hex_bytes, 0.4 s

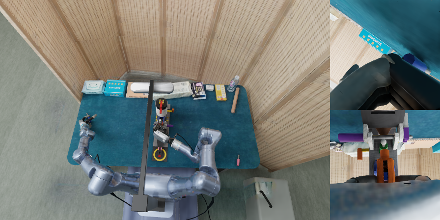R -27 1124 470, 2 41 91, -100 -3 4, 27, tips -9 103 117, -23 123 145, -29 85 92, -45 83 82, -60 78 70. L -564 1276 607, 41 21 89, -78 58 22, 89, tips 0 73 136, 12 150 145, 19 65 66, 34 65 59, 50 71 53. Camera 1322, 0 89 46, 100 0 0

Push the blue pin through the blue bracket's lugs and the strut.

800800800800800800FFF8008008008008008008008008008008008008008008008A775B7568B287882B068800800800800800800800800800800800800800800800
